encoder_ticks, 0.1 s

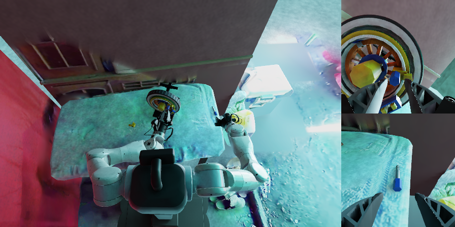R joints 98 32 -115 -72 54 9 12, 515 -424 52, 81 17 -57, 20 -98 0, 51. L joints 49 -61 -2 -98 -66 -41 45, 492 -46 196, 94 -33 1, -27 -78 56, 27. Camera -169 -33 1320, 50 -3 -86, -5 -100 0
3161,2418,734,1229,2658,2153,2189,51,2609,1353,2022,929,1292,1587,2559,27

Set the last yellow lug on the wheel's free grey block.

3161,2418,734,1229,2658,2153,2189,51,2629,1365,2012,906,1313,1594,2567,28
